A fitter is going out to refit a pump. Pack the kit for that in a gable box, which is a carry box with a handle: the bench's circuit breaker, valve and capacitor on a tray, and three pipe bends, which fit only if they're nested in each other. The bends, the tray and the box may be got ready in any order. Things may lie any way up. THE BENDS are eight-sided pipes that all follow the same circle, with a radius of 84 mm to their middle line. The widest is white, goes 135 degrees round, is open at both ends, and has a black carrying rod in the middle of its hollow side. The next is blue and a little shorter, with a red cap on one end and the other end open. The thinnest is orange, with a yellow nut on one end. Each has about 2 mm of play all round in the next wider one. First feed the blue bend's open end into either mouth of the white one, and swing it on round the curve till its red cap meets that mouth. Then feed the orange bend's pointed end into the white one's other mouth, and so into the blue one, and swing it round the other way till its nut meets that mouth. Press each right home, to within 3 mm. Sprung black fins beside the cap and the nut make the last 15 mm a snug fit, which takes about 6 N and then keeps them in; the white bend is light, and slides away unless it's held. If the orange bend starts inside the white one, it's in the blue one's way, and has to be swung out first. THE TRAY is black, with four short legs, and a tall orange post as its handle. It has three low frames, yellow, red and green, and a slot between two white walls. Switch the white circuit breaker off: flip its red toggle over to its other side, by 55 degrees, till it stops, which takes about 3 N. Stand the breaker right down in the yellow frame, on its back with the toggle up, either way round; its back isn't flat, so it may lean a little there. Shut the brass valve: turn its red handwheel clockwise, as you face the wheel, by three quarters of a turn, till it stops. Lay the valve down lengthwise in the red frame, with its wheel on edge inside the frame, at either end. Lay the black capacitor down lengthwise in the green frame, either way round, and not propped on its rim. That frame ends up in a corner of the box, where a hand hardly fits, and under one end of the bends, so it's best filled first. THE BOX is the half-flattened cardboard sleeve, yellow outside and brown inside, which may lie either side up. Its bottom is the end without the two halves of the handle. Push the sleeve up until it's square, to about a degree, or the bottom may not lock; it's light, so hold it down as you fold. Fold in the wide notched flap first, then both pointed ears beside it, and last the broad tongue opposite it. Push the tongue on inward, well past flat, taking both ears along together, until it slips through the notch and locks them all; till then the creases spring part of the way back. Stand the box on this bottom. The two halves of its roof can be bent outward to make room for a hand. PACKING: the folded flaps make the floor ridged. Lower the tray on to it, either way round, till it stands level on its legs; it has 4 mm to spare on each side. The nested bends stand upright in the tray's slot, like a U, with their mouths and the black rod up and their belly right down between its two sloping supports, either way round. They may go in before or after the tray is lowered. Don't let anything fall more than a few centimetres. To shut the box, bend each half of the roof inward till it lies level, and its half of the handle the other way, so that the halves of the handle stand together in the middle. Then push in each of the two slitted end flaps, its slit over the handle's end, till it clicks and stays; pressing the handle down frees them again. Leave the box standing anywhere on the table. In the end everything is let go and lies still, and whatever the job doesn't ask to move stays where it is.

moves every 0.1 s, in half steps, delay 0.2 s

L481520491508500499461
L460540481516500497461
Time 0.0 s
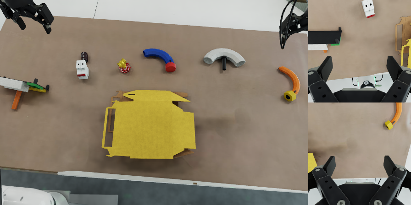C565 R615650371501600498600499490087e604605256 L407657388502600491598496479088e400608276

L444558470522500496461
L451544462518502497476
L450542450520502496491
L452544448524502494500
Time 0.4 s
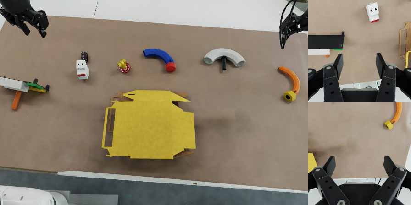C565 R615650371501600498600499490087e604605256 L402663389503600496598496480053e399607272

L446554448528502494500
L460542453522502494500
L460544451522502494500
L458544453524502494500
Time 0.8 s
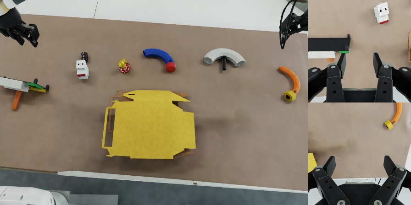C565 R615650371501600498600499490087e604605256 L394669386504600505598497480048e398605262

L452552453528504494500
L465540459522504494500
L465540457523502492500
L465542459525502492500
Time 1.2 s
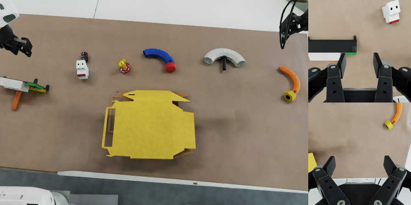C565 R615650371501600498600499490087e604605256 L385678381505599515598498480048e396605251

L457550457529502492500
L469536462523502492500
L469536458523502492500
L467536460525504492500
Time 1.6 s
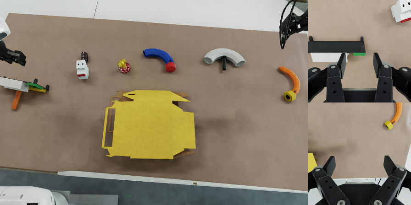C565 R615650371501600498600499490087e604605256 L377686377506597525598499480048e395606243

L459544459529504492500
L471532464523502492500
L471534462525502492500
L469534464527502492500
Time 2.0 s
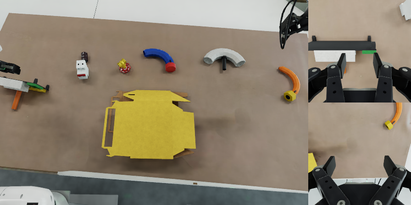C565 R615650371501600498600499490087e604605256 L370694373508594534598499480048e394607237

L459542463531502492500
L473530468523502492500
L478532470525504492500
L478530474527504492500
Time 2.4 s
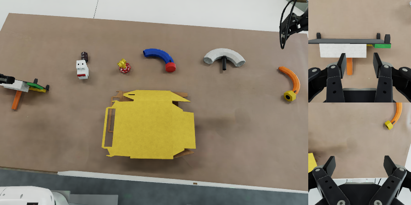C565 R615650371501600498600499490087e604605256 L361702369509590543598500480048e391609233

L470538472531504492500
L482526477525504492500
L482528477525504492500
L478528480529504492500
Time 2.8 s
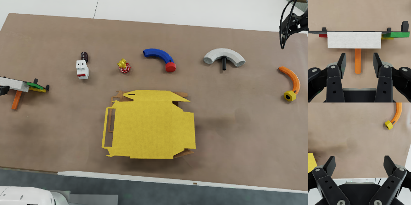C565 R615650371501600498600499490087e604605256 L353710364510585552598500480048e387610231

L477528482529502492500
L478530480529502490500
L485524485529502490500
L489514491527504490500
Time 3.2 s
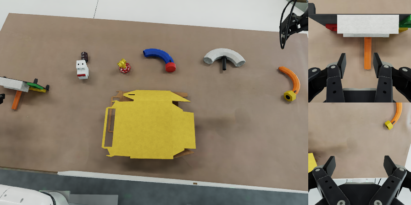C565 R615650371501600498600499490087e604605256 L346718360511580559598501481048e379612228

L500502498523504490500
L504496502521504492500
L502494506522502494500
L502496506520502494500
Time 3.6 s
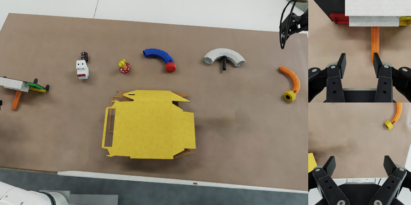C565 R615650371501600498600499490087e604605256 L341723356513575564598500480048e370617225

L502496506520502494500
L505492508518502495500
L505490508518502495500
L505490508518502495500
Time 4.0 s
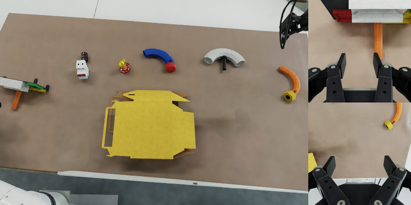C565 R615650371501600498600499490087e604605256 L340726355513573567598500480048e366619223

L503492510518500495500
L507488512516500495500
L511484513516502497500
L513482515514502497500
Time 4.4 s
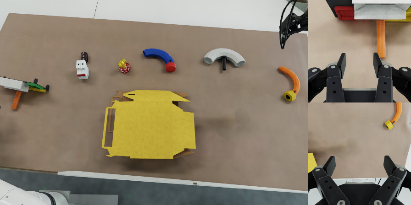C565 R615650371501600498600499490087e604605256 L338727354514571569598500480048e363622221

L511482513514502497500e485520481
L511482513512502497500
L511480515512502497500
L511478517512500497500
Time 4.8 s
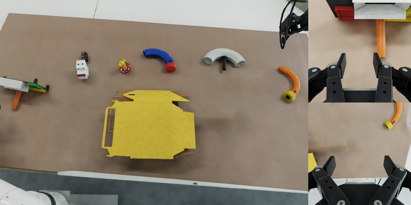C565 R615650371501600498600499490087e604605256 L338728354515570570598500480048e362623220

L509478517510500497500
L509478515510500497500
L509478515510502499500
L507478515510500499500
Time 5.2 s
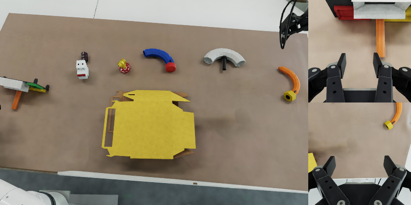C565 R615650371501600498600499490087e604605256 L338728354515570570598499480048e362623220

L507480515510500499500
L507480514510500497500
L507480514510500497500
L507480514510500497500
L507480514510500497500
L507480514510500497500
L507480514510502499500
L505482512508502499500
L505488508506500500500
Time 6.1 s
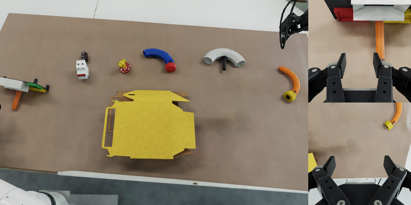C565 R615650371501600498600499490087e604605256 L339727354515569571598499480048e362623220

L502494506
L502496504
hold
hold
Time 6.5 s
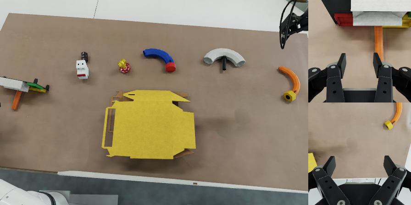C565 R615650371501600498600499490087e604605256 L339725355516567572598499479048e361624219

hold
L527514510
L552528518
L551530516
L558536518
L552536518
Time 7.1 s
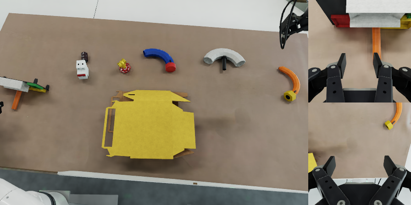C565 R615650371501600498600499490087e604605256 L343727357515567573598500480048e359625220

L537528513
L531528518
L522524520
L513520517
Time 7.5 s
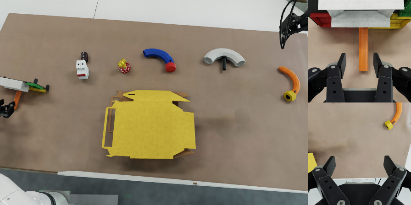C565 R615650371501600498600499490087e604605256 L350732360515568572598500479048e352627225

L508518519
L502514520
L496512522
L492510525
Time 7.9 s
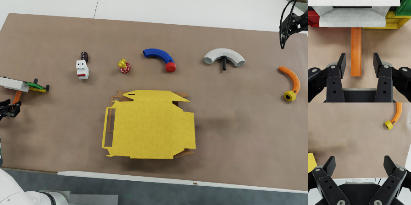C565 R615650371501600498600499490087e604605256 L354736362515568572598499479048e346630230

L490506523
L488504523
L486504523
L486506523
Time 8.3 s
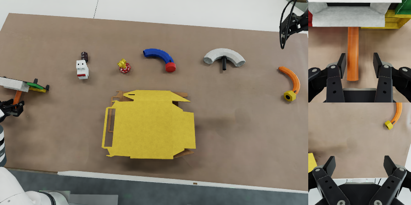C565 R615650371501600498600499490087e604605256 L356738363516568572598499479048e342632233

L486502521
L485500517
L483496515
L481494511
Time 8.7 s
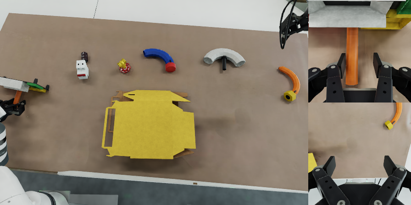C565 R615650371501600498600499490087e604605256 L356740365516568572598499479048e340633236

L481494511
L481494511
L481494511
L481494511
L481494511
L485494511
L493496509
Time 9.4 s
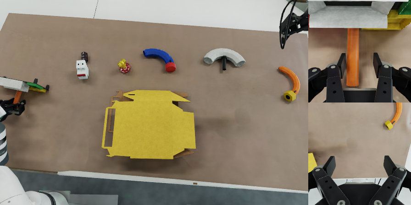C565 R615650371501600498600499490087e604605256 L355740365516568572598499479048e340634236

L498496506
hold
hold
hold
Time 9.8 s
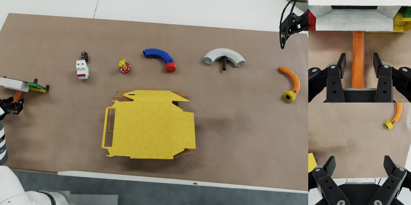C565 R615650371501600498600499490087e604605256 L354739367516567573598499480048e339635236

hold
L500500500500502502460
L500500500500502502460
L500500500500500500460
L500500500500500500467
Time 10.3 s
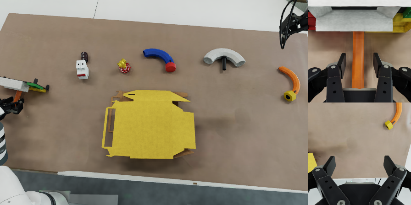C565 R615650371501600498600499490087e604605256 L354739367516567573598499480040e339635236

L500500500500500500481
L500500500500500500481
L500500500500500500481
hold
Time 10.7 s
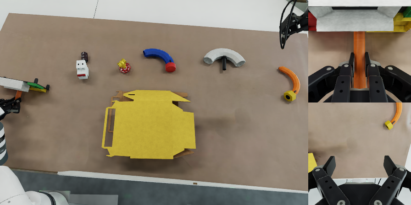C565 R615650371501600498600499490087e604605256 L354739367516567573598500479019e339635236

hold
hold
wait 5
L500468498
L500434498
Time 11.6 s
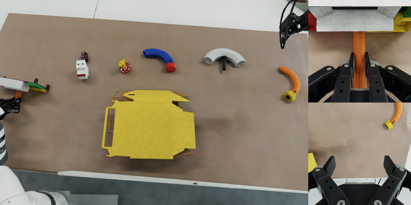C565 R615650371501600498600499490087e604605256 L354739367516566573598500479019e339635236

L502424498484502503490
L501436490464502507490
L498470480443502512490
L498506476427502520490
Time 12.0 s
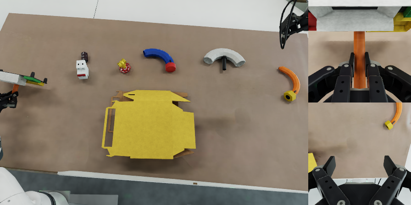C565 R615650371501600498600499490087e604605256 L355727370518563576597499477019e346630232

L500536476419500520490
L502552478417500520490
L500550480419500518490
L499536482425500514490
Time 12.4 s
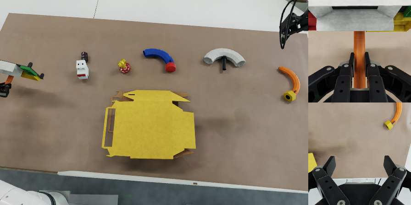C565 R615650371501600498600499490087e604605256 L355714370515579560596502473019e375612235

L499524484429500513490
L501520486431500513490
L503522490431498513490
L504528494431498515490
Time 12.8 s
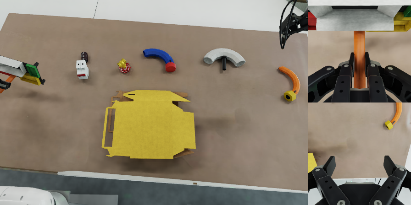C565 R615650371501600498600499490087e604605256 L355711370507594533595503469019e389606245

L504534496431498515490
L504538498429500517490
L504542500429500517490
L508544501429500519490
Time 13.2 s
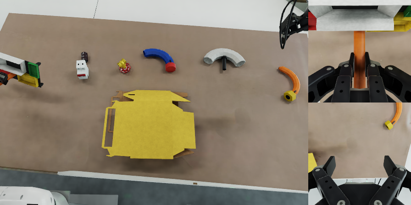C565 R615650371501600498600499490087e604605256 L356706369501599511594503467019e391606252

L510546503429500519490
L512546503429500521490
L512548503431500521490
L512548503431500521490
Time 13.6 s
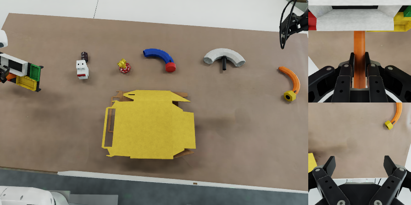C565 R615650371501600498600499490087e604605256 L355704370491598485593502463019e393606267

L512550501432500523490
L512552501432500523490
L514556503432500525490
L514560503432500525490
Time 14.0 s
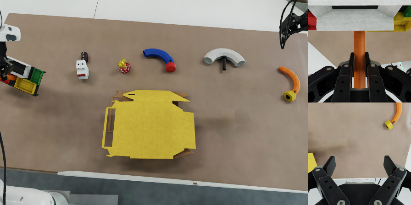C565 R615650371501600498600499490087e604605256 L356703371481590460592502460019e396610284

L514564503434500525490
L514566501436500523490
L514562499447500518490
L512556495459498511490
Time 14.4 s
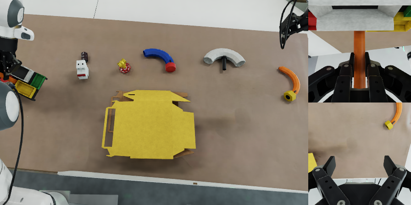C565 R615650371501600498600499490087e604605256 L356705372468572438590503457019e400620302

L509548491470498504490e498554558
L507542483476498500490e493538539
L508538479480496498490
L508542477482496497490
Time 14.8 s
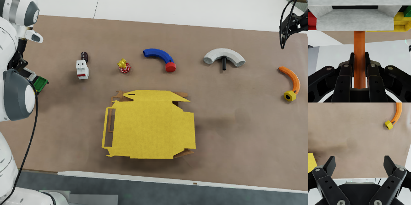C565 R615650371501600498600499490087e604605256 L357707374463561430590505456019e402628311

L510544477480496498490
L512546475480496498490
L514546475480498498490
L512546477480498498490
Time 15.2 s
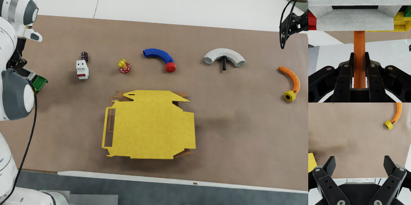C565 R615650371501600498600499490087e604605256 L356706374463561430590505456019e401628312

L512546475480496498490
L512546475480496498490
L512546475480496498490
L512548475480496498490
L512548477480496498490
L509546481484498497490
L505540488488498499490
L503528492490498499490
L505520492492498499490
